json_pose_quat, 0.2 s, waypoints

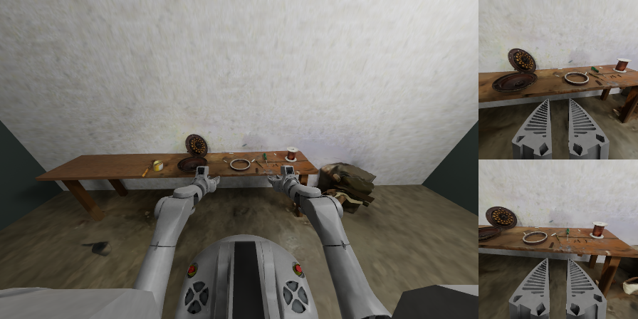R 500 -178 104, 90 11 -42, 12 -99 0, 45. L 499 173 105, 90 -11 -42, -12 -99 0, 46. Base. Camera -125 22 594, 86 0 -51, 0 -100 -1
{"right": {"position": [0.500, -0.178, 0.104], "rotation": [0.033, -0.841, -0.052, -0.538], "gripper": 0.045}, "left": {"position": [0.499, 0.173, 0.105], "rotation": [0.032, 0.842, -0.052, 0.536], "gripper": 0.046}, "base": [0.000, 0.000, 0.000]}

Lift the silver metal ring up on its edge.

{"left": {"position": [0.500, 0.173, 0.105]}, "base": [0.010, 0.000, 0.000]}
